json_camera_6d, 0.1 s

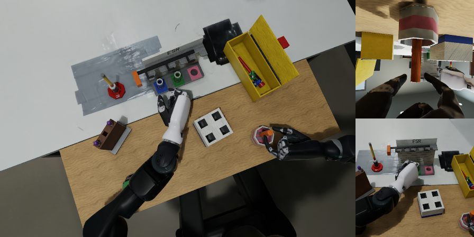R 276 44 746, -61 -63 49, -74 67 -7, 29, tips 4 98 176, 6 145 193, -8 97 125, -27 96 127, -46 99 126. L -38 -75 762, -51 -55 66, 78 -63 8, 29, tips 37 97 157, 40 149 167, 38 104 105, 57 107 99, 74 111 95. Camera 841, 0 -16 -99
{"right": {"position": [0.276, 0.044, 0.746], "rotation": [0.282, 0.401, 0.871, -0.743, 0.666, -0.066], "gripper": 0.029, "thumb": [0.004, 0.098, 0.176], "index": [0.006, 0.145, 0.193], "middle": [-0.008, 0.097, 0.125], "ring": [-0.027, 0.096, 0.127], "little": [-0.046, 0.099, 0.126]}, "left": {"position": [-0.038, -0.075, 0.762], "rotation": [-0.366, -0.555, -0.747, 0.775, -0.626, 0.085], "gripper": 0.029, "thumb": [0.037, 0.097, 0.157], "index": [0.040, 0.149, 0.167], "middle": [0.038, 0.104, 0.105], "ring": [0.057, 0.107, 0.099], "little": [0.074, 0.111, 0.095]}}

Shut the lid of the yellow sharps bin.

{"right": {"position": [0.277, 0.051, 0.752], "rotation": [0.294, 0.416, 0.861, -0.738, 0.671, -0.072], "gripper": 0.038, "thumb": [0.004, 0.098, 0.176], "index": [0.006, 0.146, 0.193], "middle": [-0.008, 0.097, 0.125], "ring": [-0.027, 0.096, 0.127], "little": [-0.046, 0.099, 0.126]}, "left": {"position": [-0.086, -0.038, 0.724], "rotation": [-0.404, -0.512, -0.758, 0.699, -0.707, 0.105], "gripper": 0.036, "thumb": [0.037, 0.098, 0.157], "index": [0.040, 0.149, 0.166], "middle": [0.038, 0.104, 0.105], "ring": [0.057, 0.107, 0.099], "little": [0.074, 0.111, 0.095]}}
